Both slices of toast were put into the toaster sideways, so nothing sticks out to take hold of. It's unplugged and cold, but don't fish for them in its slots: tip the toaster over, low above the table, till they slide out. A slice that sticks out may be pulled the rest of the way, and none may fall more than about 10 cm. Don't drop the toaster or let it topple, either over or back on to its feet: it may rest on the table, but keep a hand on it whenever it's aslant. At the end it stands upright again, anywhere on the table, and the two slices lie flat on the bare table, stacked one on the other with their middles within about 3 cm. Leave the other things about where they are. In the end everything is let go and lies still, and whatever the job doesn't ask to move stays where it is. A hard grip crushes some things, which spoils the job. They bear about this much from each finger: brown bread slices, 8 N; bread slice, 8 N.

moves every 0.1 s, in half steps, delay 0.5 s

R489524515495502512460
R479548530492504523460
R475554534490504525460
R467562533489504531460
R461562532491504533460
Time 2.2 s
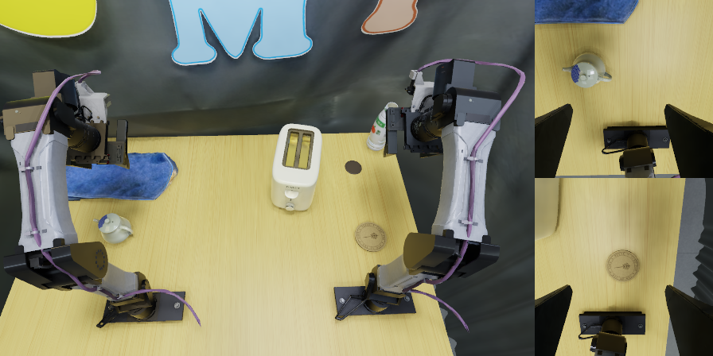C558 R581654363497587549600503500087 L405657356499590544600501500087

R459562530491504535480
R455568528489502535500
R453570528489502535500
R453568526489502535500
R451568525489502535500
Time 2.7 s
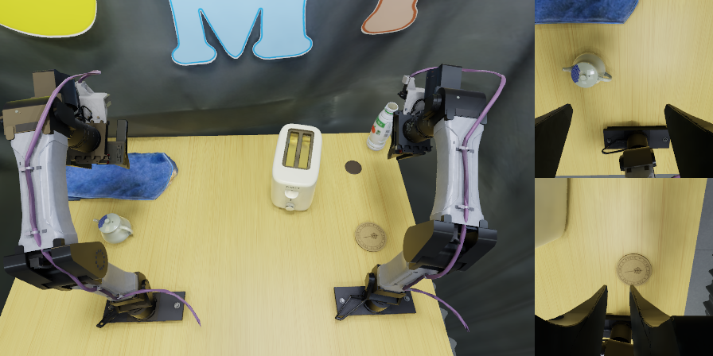C558 R578664368489589544599512499010 L405657356499590544600501500087

R449568525489502535500
R450566523489502535500
R447566525489502535500
R445566529489502535500
R445562527489502535500
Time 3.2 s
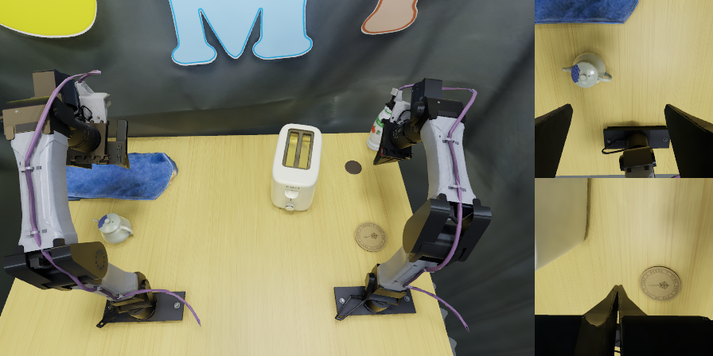C558 R572679374474589537596529497000 L405657356499590544600501500087

R447562531486504537500
R448560537486508537500
R448556537489508535500
R450554539486510537500
R454548544486510537500
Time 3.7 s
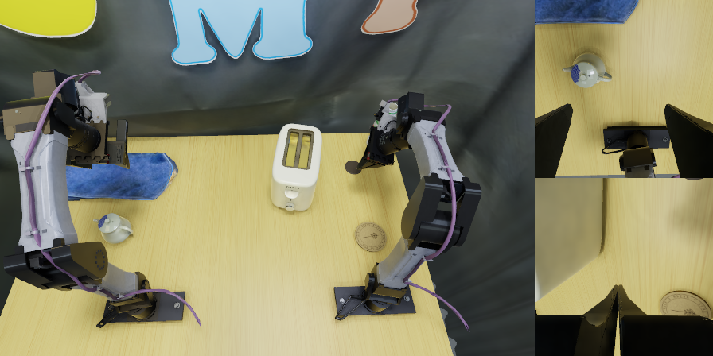C558 R565694380459585532589545493000 L405657356499590544600501500087

R457544546487510535500
R466524537491508527500
R472506539496508524500
R478496544500508520500
R479500546500506520500
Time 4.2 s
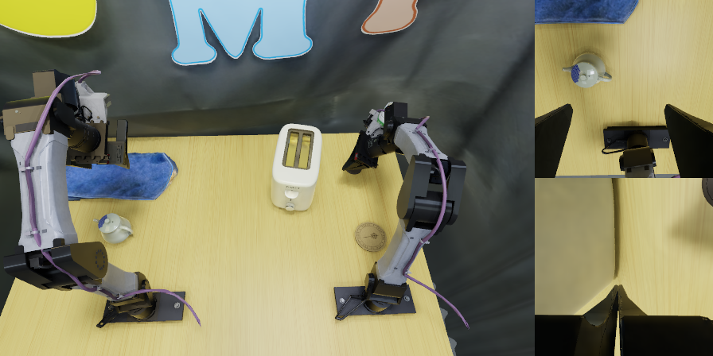C558 R558707389446579530579559486000 L405657356499590544600501500087

R480502538498506518500
R481500534498504516500
R483496530501504514500
R483494530503502512500
R485494529503502512500
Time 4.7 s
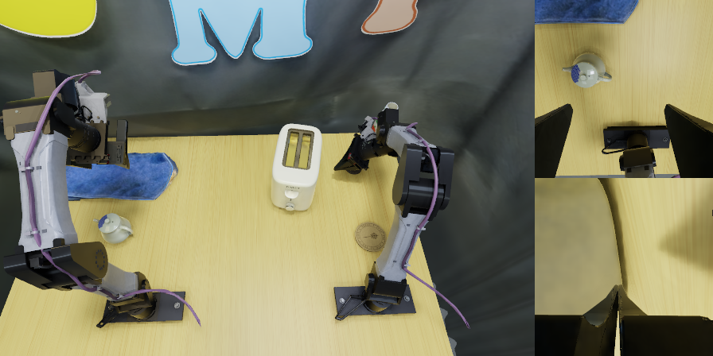C558 R555716395439574528570567477000 L405657356499590544600501500087

R485496529503502512500
R485494527501502512500
R488492521501502510500
R488488517503500508500
R489486515503500508500
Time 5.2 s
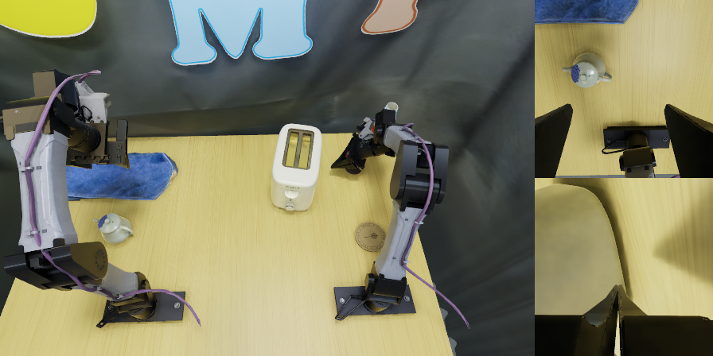C558 R554719399436572528566570473000 L405657356499590544600501500087

R489488515505500507500
R490488515505500507500
R491490509503498506500
R493494505
R498498502
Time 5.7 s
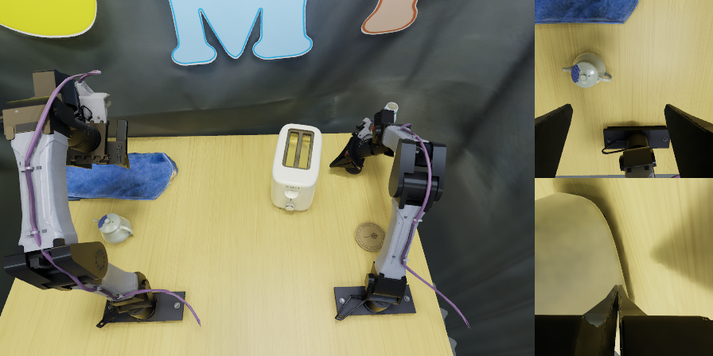C558 R553720401434570528564571471000 L405657356499590544600501500087

hold
hold
hold
hold
R486500503
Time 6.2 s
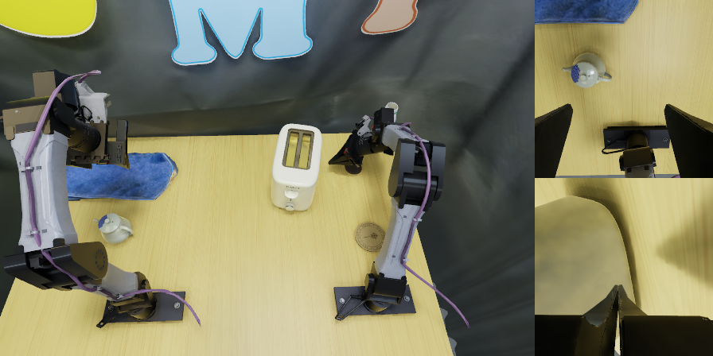C558 R552718403432568529562574473000 L405657356499590544600501500087

R471500507
R459500508
R455502506
R462498498496502502500
R467496491493500505500
R465494489491498509500
R451492487493494511500
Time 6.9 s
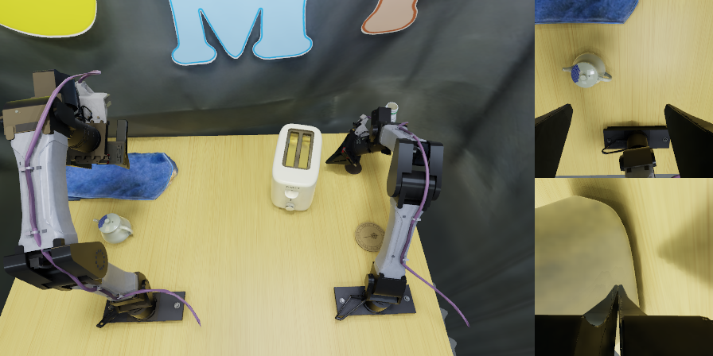C558 R549718403431566529561575475000 L405657356499590544600501500087

R434494494490494515500
R418494498490492517500
R404496497488492519500
R400498492486490519500
R399502486484490517500
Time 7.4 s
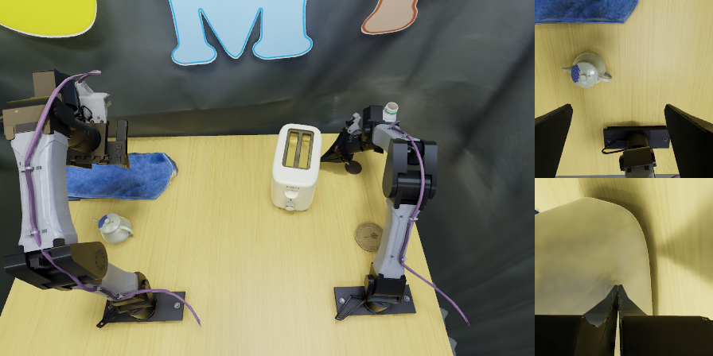C558 R544717404430566529561575475000 L405657356499590544600501500087

R399504482484490517500
R400506476482488516500
R398510470483486514500
R399510466483484514500
R397512462483484512500
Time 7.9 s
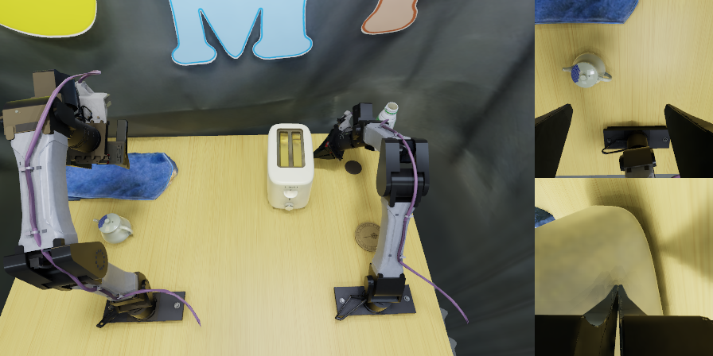C558 R535717408427562528557578474000 L405657356499590544600501500087

R402514456483482512500
R408516453483482510500
R500500500500500500500
R500500500500500500500
hold
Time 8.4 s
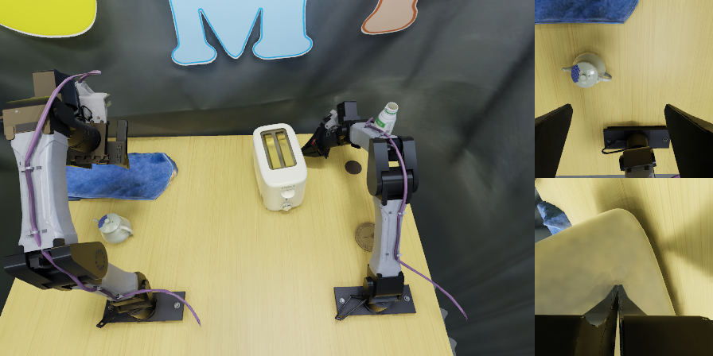C558 R523716410423559525553580473000 L405657356499590544600501500087

R500500496
R508502505496514500500
R515504515494528499500
R517510516488540501500
R517506512482546498500
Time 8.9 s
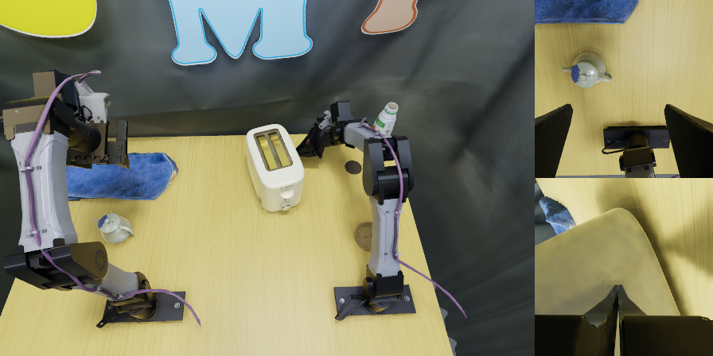C558 R519716409422558523552581472000 L405657356499590544600501500087

R515492515482550498500
R512480521486554497500
R506480521486554497500
R502486518486554497500
R500490518486556497500
R500492518486558497500
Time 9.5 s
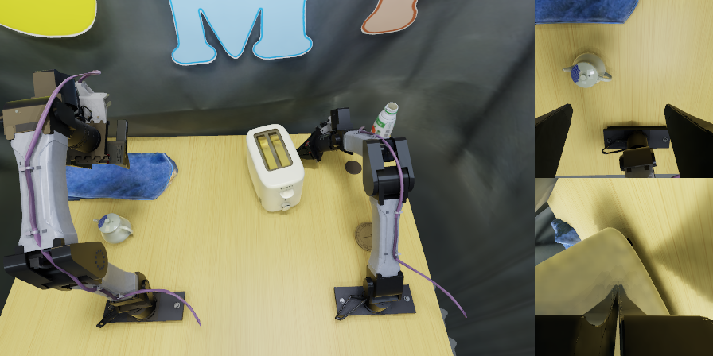C558 R520721412425557533545581462000 L405657356499590544600501500087

R493488507488544499500
R484486496492530499500
R477486484494514501500
R468486473494502501500
R459486464496492504500
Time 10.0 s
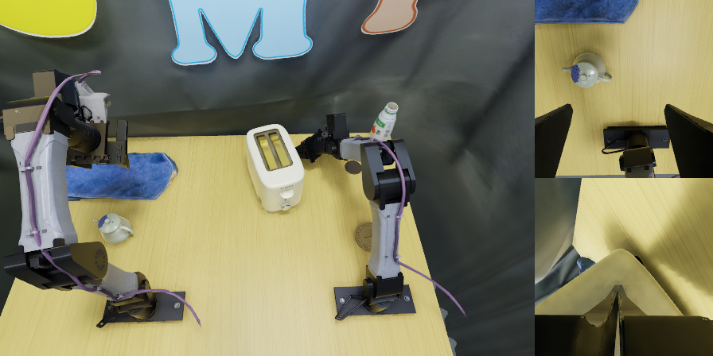C558 R518721416437561548532577445000 L405657356499590544600501500087

R450486457495486506500
R438486456497478506500
R426486453499472506500
R416486450501466508500
R413488447501460508500
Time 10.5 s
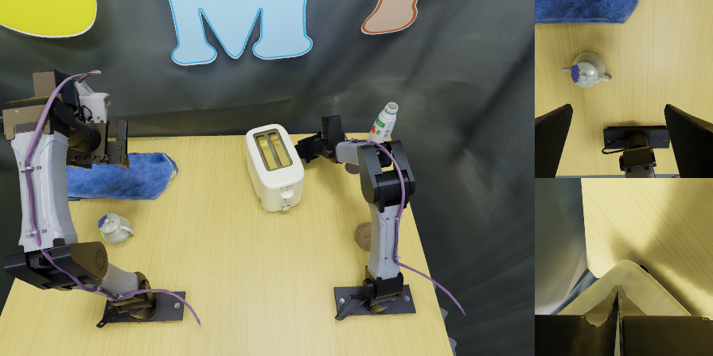C558 R517722418445564554523574436000 L405657356499590544600501500087

R415492448499458510500
R421500446499458508500
R421502442499458508500
R420504438499458508500
R416506434497456510500
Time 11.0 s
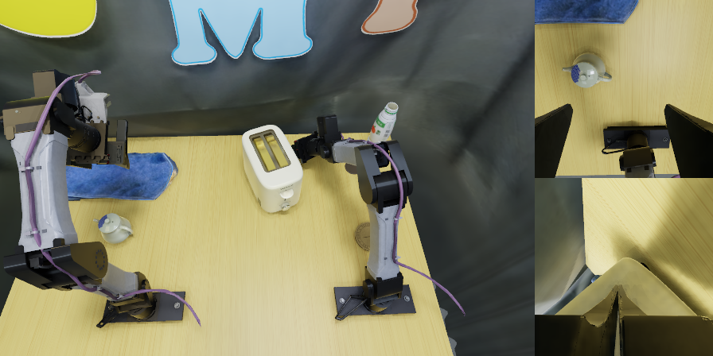C558 R513720416442563552525574438000 L405657356499590544600501500087

R416508430495456510500
R419510428495454510500
R421510424495454508500
R419512420495454508500
R420512418495454508500
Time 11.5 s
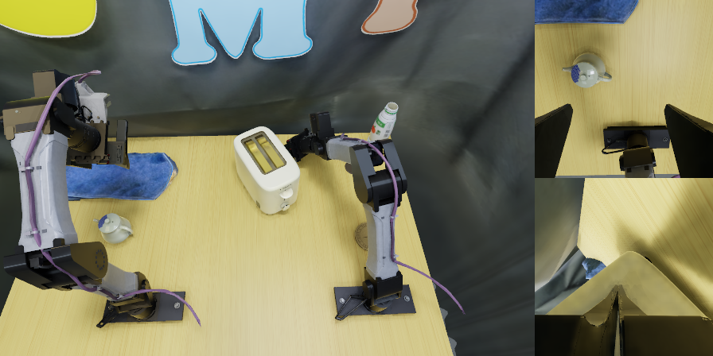C558 R506719415435561546532576444000 L405657356499590544600501500087

R422512414493454507500
R424514412493454507500
R426514410491454509500
R428516409491454509500
R433514407491454509500
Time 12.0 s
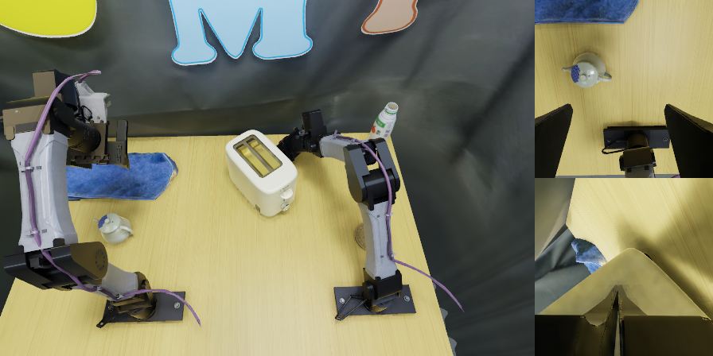C558 R499718413429559538538577449000 L405657356499590544600501500087

R433514405491454507500
R433516401491454507500
R435516399491452507500
R437516399489454507500
R441516400489454507500
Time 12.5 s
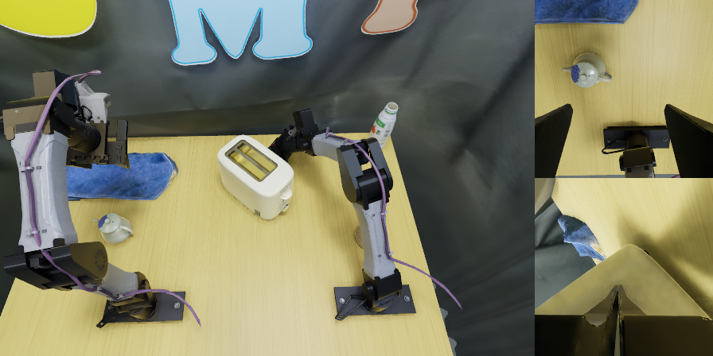C558 R491718408423558527544579457000 L405657356499590544600501500087

R445516400489454509500
R448516398489454509500
R450516399489454507500
R452516397489456507500
R452516397491456507500
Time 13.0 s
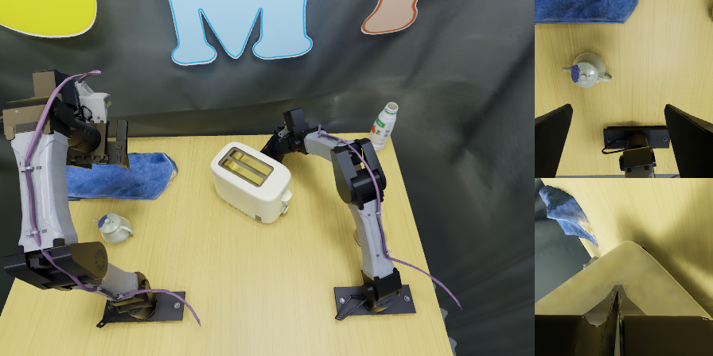C558 R485717402420558514550579464000 L405657356499590544600501500087

R456518397489456507500
R460516398489456505500
R462516398489458505500
R465516402489460505500
R469516409489462505500
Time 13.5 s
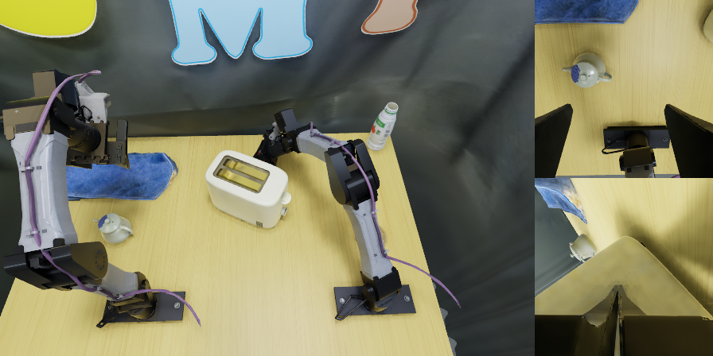C558 R480717394418558501555579472000 L405657356499590544600501500087

R474516415489466505500
R479518428491472505500
R481518430489474505500
R481518430488476503500
R481518426488476503500
